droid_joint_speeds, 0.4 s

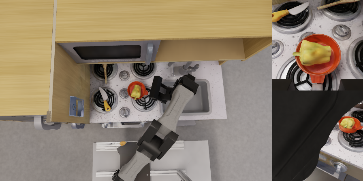R joints -37 135 110 -85 -44 -117, 371 -166 51, 23 71 -67, 95 -31 -1, 16. Camera 225 -72 995, 18 -1 -98, -6 -100 0

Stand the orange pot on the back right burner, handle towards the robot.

[0.00, -0.34, -0.27, 0.32, -0.10, 0.56, 1.00]
